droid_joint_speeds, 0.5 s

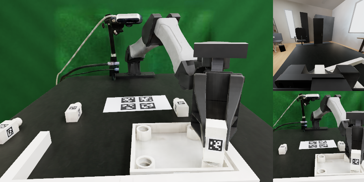R joints 17 159 122 37 36 0, 708 113 70, 95 -33 0, -33 -95 1, 27. Camera 982 -15 251, -95 2 -31, 3 100 -3

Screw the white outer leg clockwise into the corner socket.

[0.07, 0.26, 0.63, -0.36, 0.42, -0.01, 0.81]
